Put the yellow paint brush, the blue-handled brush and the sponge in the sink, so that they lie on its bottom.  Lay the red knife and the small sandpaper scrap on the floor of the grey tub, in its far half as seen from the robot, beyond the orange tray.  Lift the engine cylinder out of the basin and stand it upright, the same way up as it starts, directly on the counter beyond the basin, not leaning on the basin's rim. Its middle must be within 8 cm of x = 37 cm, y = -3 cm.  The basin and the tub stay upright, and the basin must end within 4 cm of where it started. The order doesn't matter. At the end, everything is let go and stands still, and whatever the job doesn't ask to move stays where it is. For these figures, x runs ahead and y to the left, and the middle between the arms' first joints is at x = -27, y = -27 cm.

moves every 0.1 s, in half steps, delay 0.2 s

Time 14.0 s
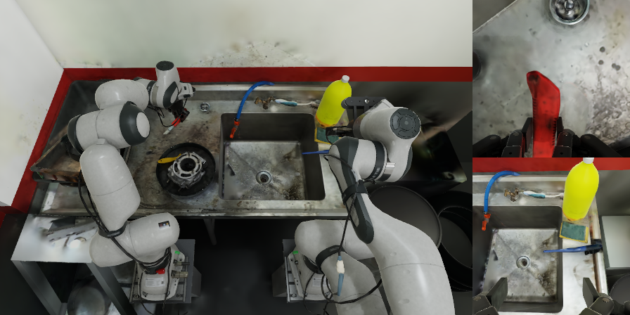C562 R590705385499586551600500501089e577661232 L427786459499600501584501446033e411661356

L419402514504514502490
L398424519504516502490
L390438522504516502490
L382460526504516502490
L378472527504518502490
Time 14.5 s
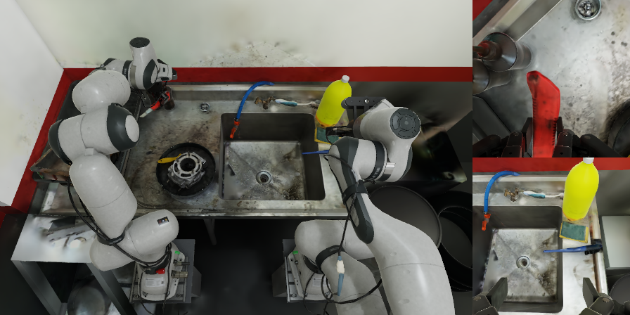C562 R590705385499586551600500501089e577661232 L406761462497600506577506436033e408652347

L376488527504518504490
L376492529504518504490
L376502529504518504490
L372508529504518504490
L374524529504518506490
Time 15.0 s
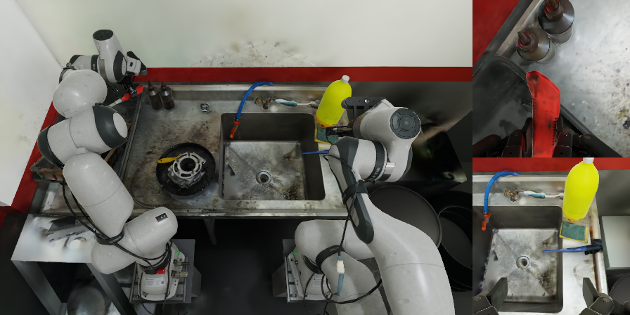C562 R590705385499586551600500501089e577661232 L373756469495599510565511425033e398658348

L380532529504518506490
L390552528504516504490
L392568528504514504490
L414590524504514506490
L432602521504514506490
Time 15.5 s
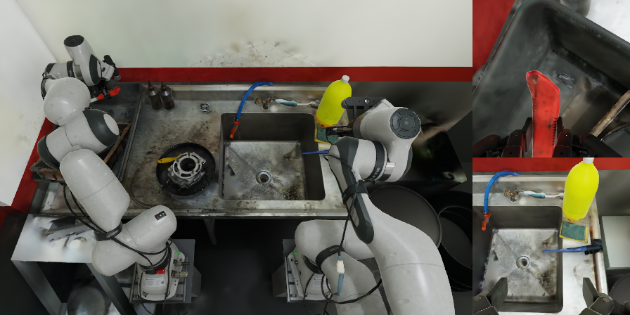C562 R590705385499586551600500501089e577661232 L341766475492599515552516416033e387673355

L461608513504510504490
L471608510504508504490
L489584507502506502490
L494560506
L496532504
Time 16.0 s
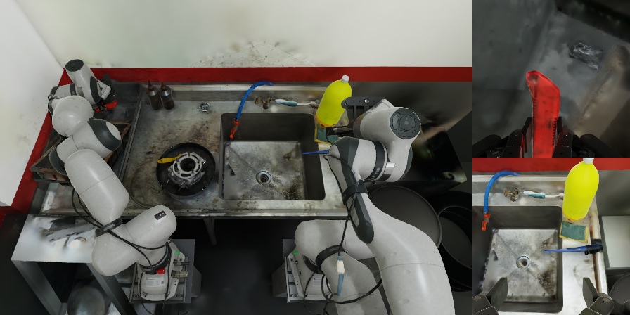C562 R590705385499586551600500501089e577661232 L329795478491598518543520412033e381694361

L498524502
L498512502
L496500502
L496496502
L498496502
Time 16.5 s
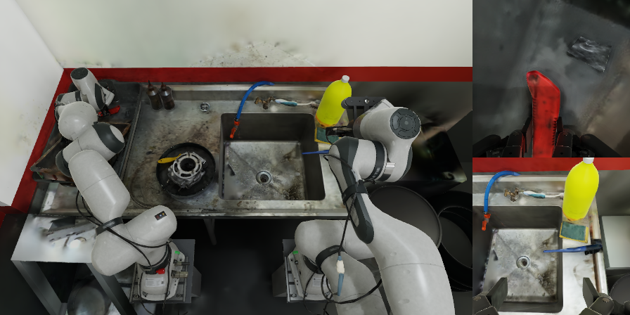C562 R590705385499586551600500501089e577661232 L329804479491598518542520412033e380701362

hold
hold
hold
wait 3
L500498500500500502524
L500496500500500500524
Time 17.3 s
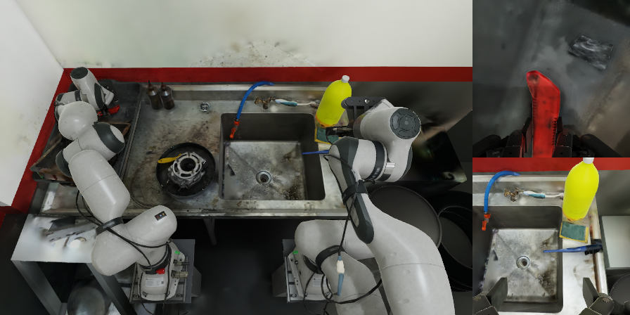C562 R590705385499586551600500501089e577661232 L328803479491598518542520412033e381701362

L500474500500500500524
L500454498500500500516
L506412494498500498506
L513388491
L530376476496498498500
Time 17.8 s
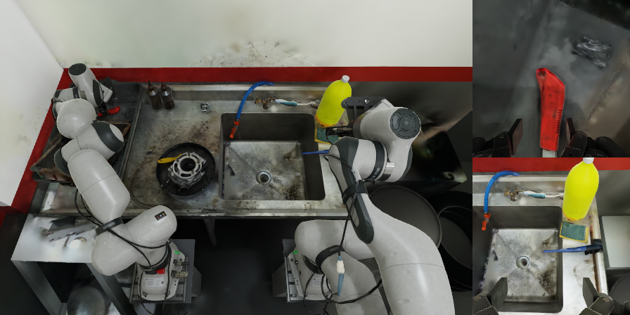C562 R590705385499586551600500501089e577661232 L328796479490598518542521412057e381696361

L547384463496496496500
L570404449496496496500
L579416440496498496500
L593438429496496496500
L600450425496496496500
